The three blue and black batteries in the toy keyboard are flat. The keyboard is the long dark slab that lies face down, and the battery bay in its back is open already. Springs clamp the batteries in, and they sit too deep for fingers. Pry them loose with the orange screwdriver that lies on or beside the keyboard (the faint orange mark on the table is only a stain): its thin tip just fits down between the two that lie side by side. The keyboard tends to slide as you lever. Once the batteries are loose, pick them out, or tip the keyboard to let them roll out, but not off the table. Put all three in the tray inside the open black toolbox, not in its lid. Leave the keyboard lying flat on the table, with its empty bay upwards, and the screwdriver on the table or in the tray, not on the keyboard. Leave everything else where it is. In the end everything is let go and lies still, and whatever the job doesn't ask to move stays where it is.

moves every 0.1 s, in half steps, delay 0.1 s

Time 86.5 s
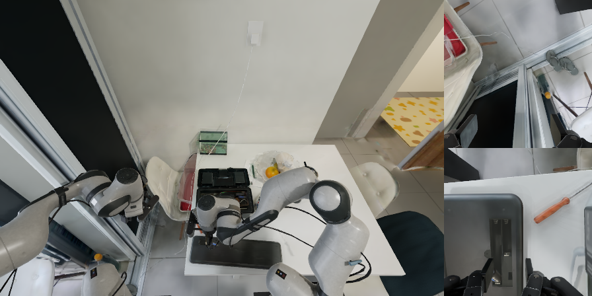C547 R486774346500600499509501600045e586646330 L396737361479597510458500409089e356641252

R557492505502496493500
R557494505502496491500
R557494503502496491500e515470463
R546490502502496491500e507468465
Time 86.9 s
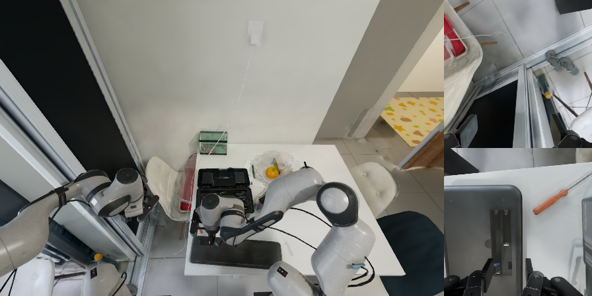C547 R489772346500600499509501600045e590645328 L396737361479597510458500409089e356641252

R536482496502496491500
R526484489500496485500
R516482483500496484500
R510484485501496481500
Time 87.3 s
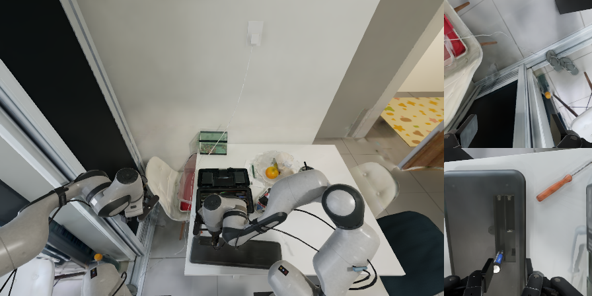C547 R494772344504600498509502600045e592645326 L396737361479597510458500409089e356641252

R506486490503496482500
R505488495503496482500
R504488499503498482500
R502488501503500481500
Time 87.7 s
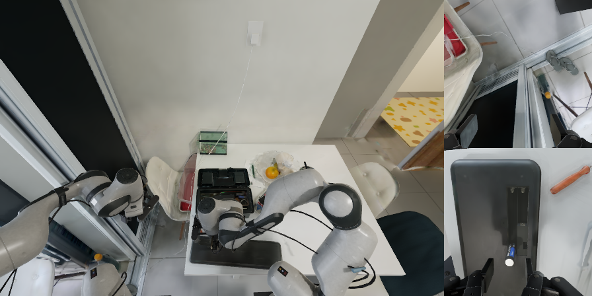C547 R495771339512599497507502600045e588643326 L396737361479597510458500409089e356641252

R501488504503502482500
R497488511505502488500
R496490516506502492500
R497492519505502495500
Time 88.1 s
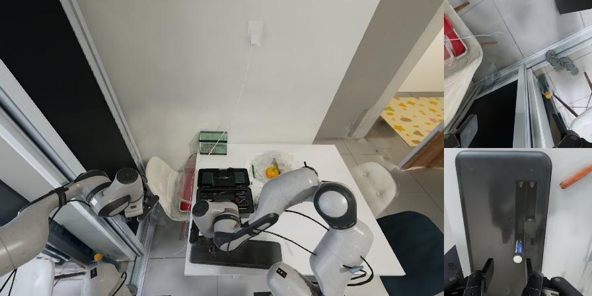C547 R496771337519598497506502600045e584641326 L396737361479597510458500409089e356641252

R497492519
R495492520
R495492520
R495494518
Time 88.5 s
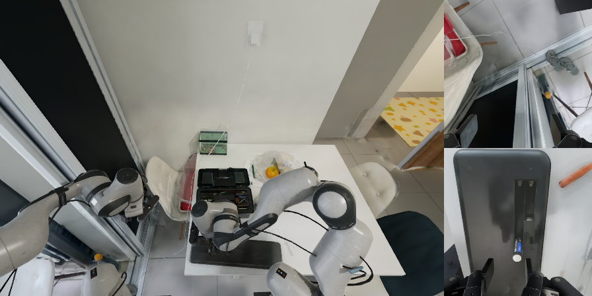C547 R496770337520598497507501600045e583641326 L396737361479597510458500409089e356641252

R495496514
R498498507
hold
hold
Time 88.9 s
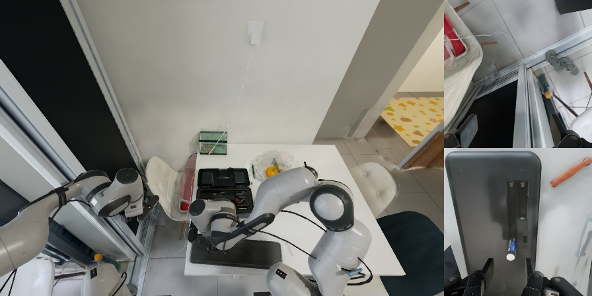C547 R496769339522597499508499600045e580638324 L396737361479597510458500409089e356641252

R498504499
R499504496
R499502496
R499502496
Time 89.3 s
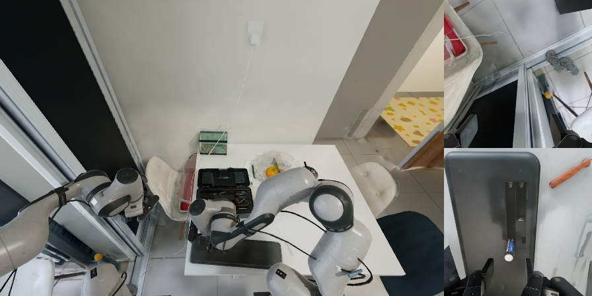C547 R496770340522598499507499600045e580638324 L396737361479597510458500409089e356641252

R498502494
R501502496
R501502496
R501502496
R501500496
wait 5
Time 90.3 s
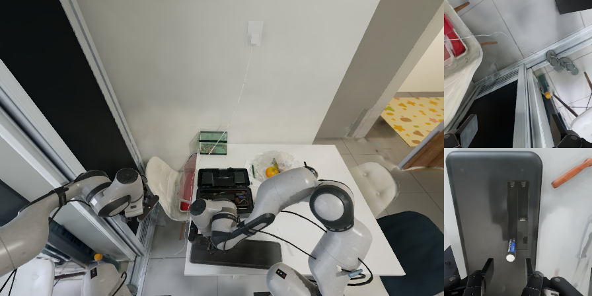C547 R496770339521598498507500600045e580638324 L396737361479597510458500409089e356641252

hold
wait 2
R498506501502500499493
R498514501502500499493
R498522501502500499487
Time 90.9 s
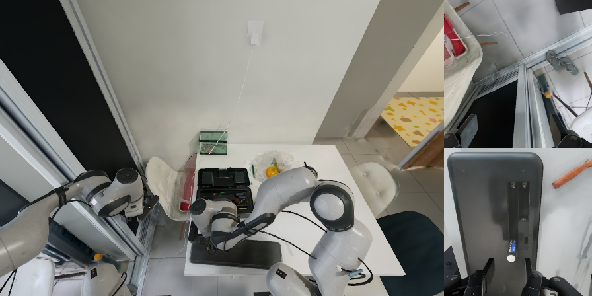C547 R496770339521598498507501600040e581639324 L396737361479597510458500409089e356641252

R496530501502500499492
R496532501502500499494
R494532502
R495528504
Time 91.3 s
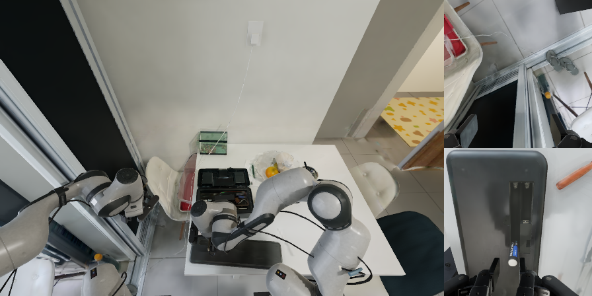C547 R496773338521598497506501600029e580639325 L396737361479597510458500409089e356641252

R495526504
R493526504
R493524504
R493520504
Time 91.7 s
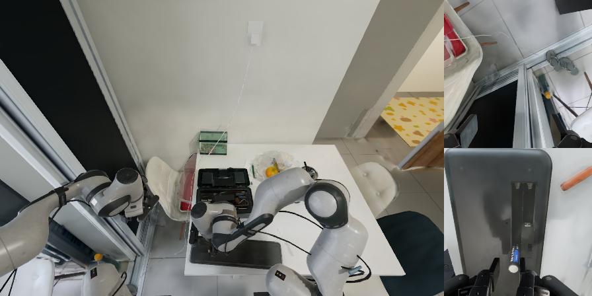C547 R496775338521598497505502600029e578640327 L396737361479597510458500409089e356641252

R493514506
R494510508
R494510508
R494510510
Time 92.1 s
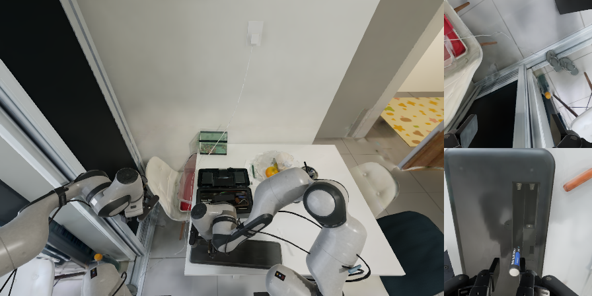C547 R496776337521598497505502600029e578640327 L396737361479597510458500409089e356641252

R494508508
R493504506
R495500504
hold
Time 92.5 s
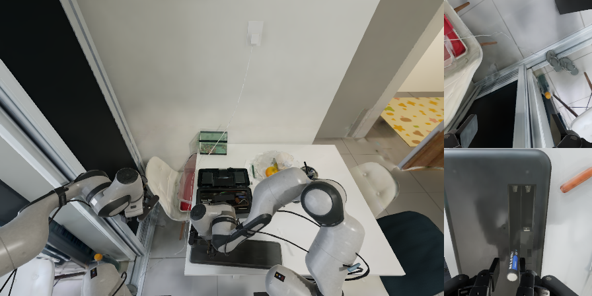C547 R495778338521598498507500600029e577641328 L396737361479597510458500409089e356641252

hold
hold
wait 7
R502500501500500500470
R502500501500500500470
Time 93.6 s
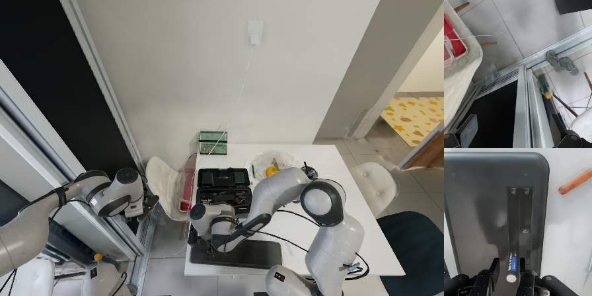C547 R495777338521598498507500600028e577641328 L396737361479597510458500409089e356641252

R502500501500500500473
R504500499500500500483
R503500495499500498486
R503498495499500498486
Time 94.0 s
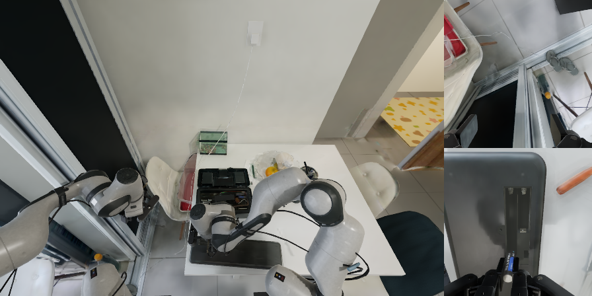C547 R495777339521598499507500600014e577641328 L396737361479597510458500409089e356641252

R503492495500500500486
R501486498
R501466498
R501448498499500502490
R499424504498498507490e549482466
R499412511499498511490
R492404538498496515490
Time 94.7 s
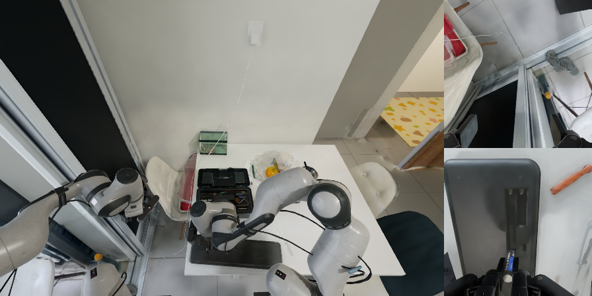C547 R494770340518598500508499600014e581640325 L396737361479597510458500409089e356641252

R487402558497494518490
R472404580496492522490
R460404598494490524490
R453416594494490524490
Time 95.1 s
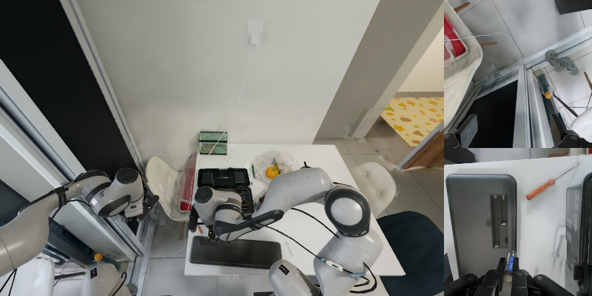C547 R492757350509600502506498600014e590639321 L396737361479597510458500409089e356641252

R450428584494490522490
R450438574494492522490
R463456547494492516490
R462464550494492516490
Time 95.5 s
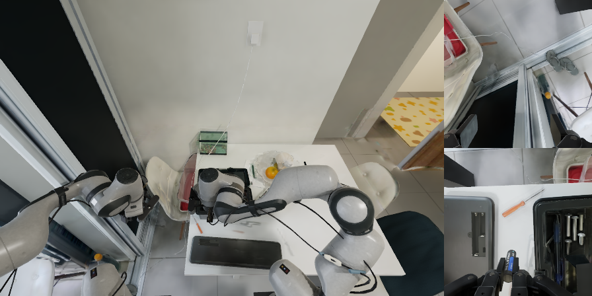C547 R486747364498600502504498600014e594643323 L396737361479597510458500409089e356641252

R460468559495492518490
R456468572495490520490
R457474584496490522490
R459482592494492524490
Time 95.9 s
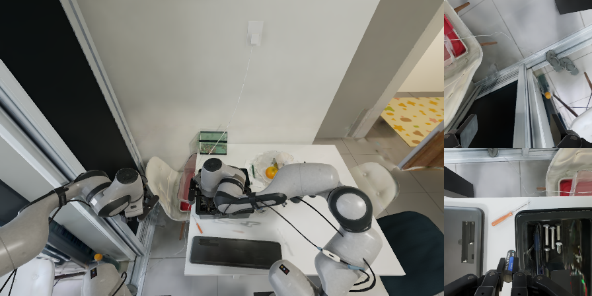C547 R482743373490600502502499600014e595646326 L396737361479597510458500409089e356641252

R462490597495492526490
R467498598497492526490
R470504595497490526490
R472506588498490523490
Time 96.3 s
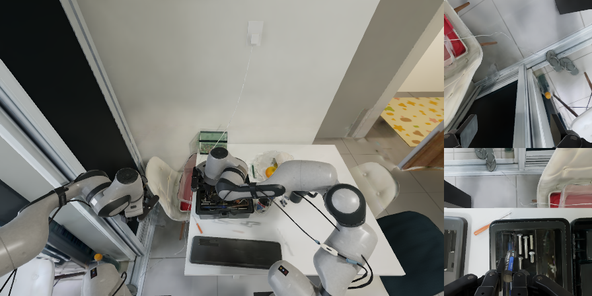C547 R480742386481598500501500600014e596652330 L396737361479597510458500409089e356641252

R472504566499492519490
R475512552500494515490
R477516544503494512490
R482518540505494509490
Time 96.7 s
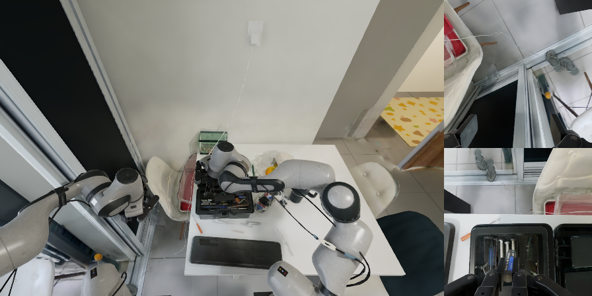C547 R479745395473596498499502600014e597658334 L396737361479597510458500409089e356641252

R483516538504494507490
R487512535504494507490
R486508531506494507490
R487508528505494505490
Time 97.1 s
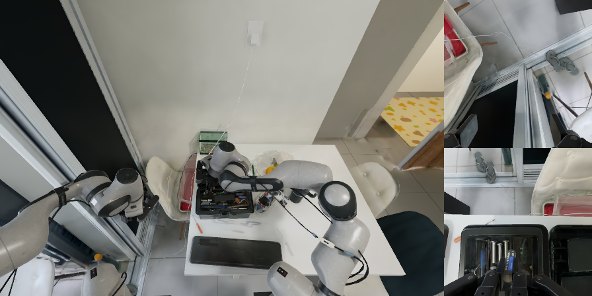C547 R479748398471596497499503600014e597661336 L396737361479597510458500409089e356641252

R488510524505496505490
R488510524505496505490
R488510524505496505490
R487506522505496505490
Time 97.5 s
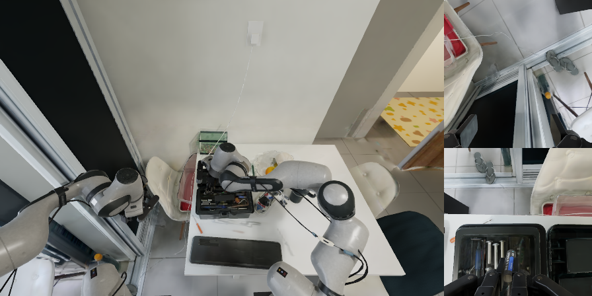C547 R479750399471596497499503600014e597663337 L396737361479597510458500409089e356641252

R487500520505496503490
R486496518505496503490
R486494518505494503490
R488496518505496503490
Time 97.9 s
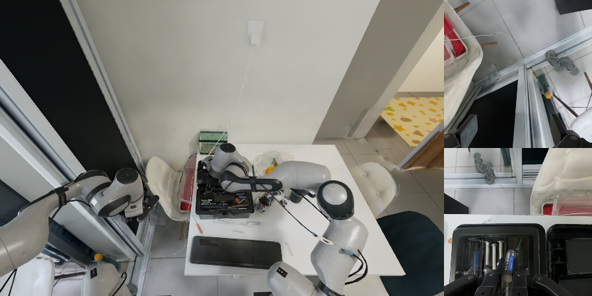C547 R479751400470595497499503600014e597663338 L396737361479597510458500409089e356641252

R490496517505496503490
R492496515505496503490
R494498510
R497498505
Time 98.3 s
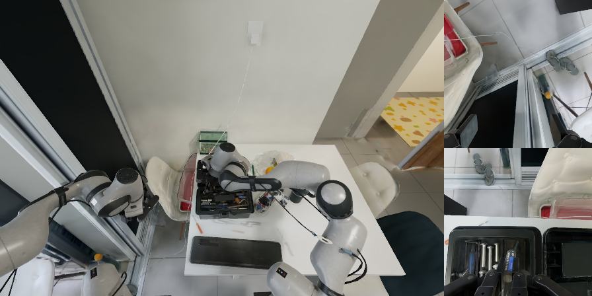C547 R478751401469595498497501600014e596664338 L396737361479597510458500409089e356641252

hold
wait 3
R504514501
R506526500
R509544502
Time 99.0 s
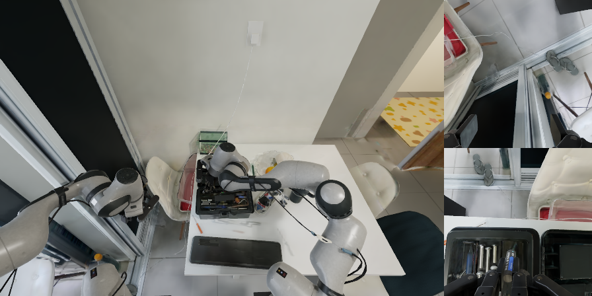C547 R477751402469595498496500600014e596664338 L396737361479597510458500409089e356641252

R508554500
R503546497
R498536492
R495520489
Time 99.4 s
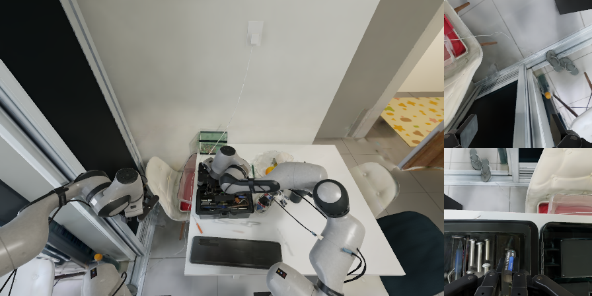C547 R479758404470595499497500600014e595665339 L396737361479597510458500409089e356641252

R493508489
R495502491
R495500491
R495500491499500502514
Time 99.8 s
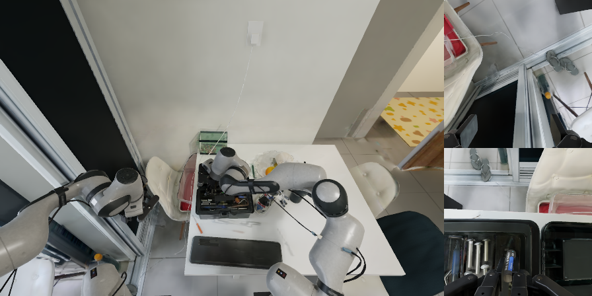C547 R479760404470595499496500600014e595666340 L396737361479597510458500409089e356641252

R495500491499500502509
R495500491499500502509
R495500491
R498488494
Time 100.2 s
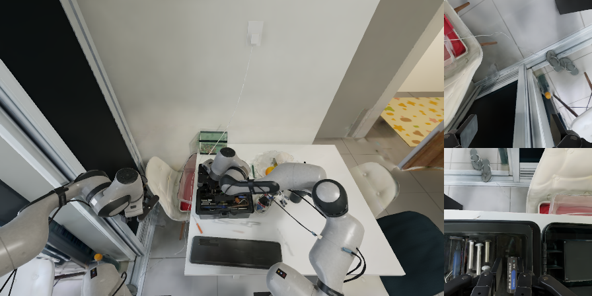C547 R479760403470595499496500600023e595666340 L396737361479597510458500409089e356641252

R499476496
R501448496
R504424493
R506410469498502499505
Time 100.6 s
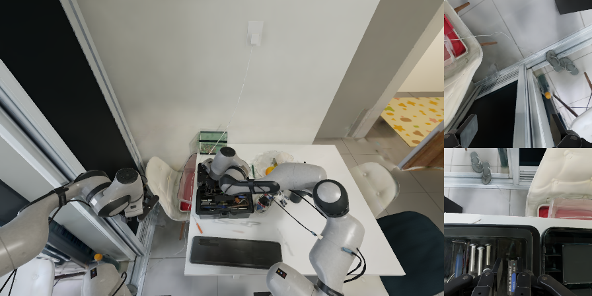C547 R477757403468595500496499600022e596666339 L396737361479597510458500409089e356641252

R510406447495502495505
R532414421496502493518
R553426407495504491514
R579442410497504488525
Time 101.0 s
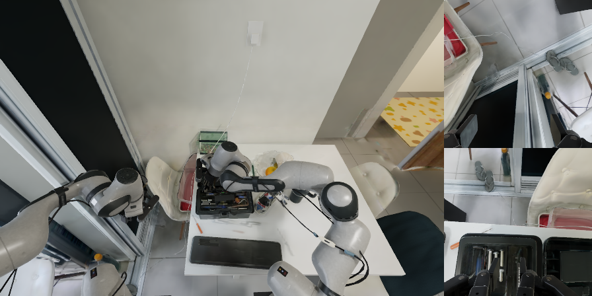C547 R476743398465594500495498600035e600662335 L396737361479597510458500409089e356641252

R596456420497504488516
R601466431495504489514
R599468438495504491520
R596468441495504491514
